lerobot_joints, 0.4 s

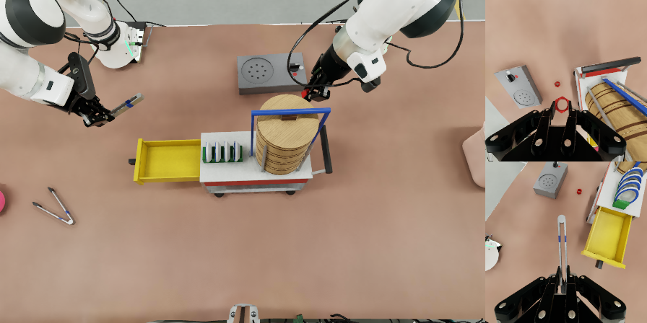R joints 12 -11 -3 -136 22 119 -116, 430 -381 257, -13 31 -94, 91 41 0, 16. L joints -43 -14 7 -138 -17 133 -106, 382 200 288, -1 -31 -95, 99 -15 4, 32. Camera 829 27 933, -35 -2 -94, 0 100 -2
{"right_j1.pos": 11.7, "right_j2.pos": -11.4, "right_j3.pos": -2.9, "right_j4.pos": -136.2, "right_j5.pos": 22.0, "right_j6.pos": 118.9, "right_j7.pos": -116.0, "right_grip.pos": 18, "left_j1.pos": -43.2, "left_j2.pos": -14.0, "left_j3.pos": 7.4, "left_j4.pos": -138.0, "left_j5.pos": -16.9, "left_j6.pos": 132.7, "left_j7.pos": -105.9, "left_grip.pos": 36}

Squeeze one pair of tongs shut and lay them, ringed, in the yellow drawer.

{"right_j1.pos": 14.3, "right_j2.pos": -14.0, "right_j3.pos": 0.7, "right_j4.pos": -136.1, "right_j5.pos": 25.4, "right_j6.pos": 118.2, "right_j7.pos": -107.8, "right_grip.pos": 0, "left_j1.pos": -46.4, "left_j2.pos": -15.4, "left_j3.pos": 5.7, "left_j4.pos": -137.3, "left_j5.pos": -28.2, "left_j6.pos": 135.2, "left_j7.pos": -113.4, "left_grip.pos": 0}
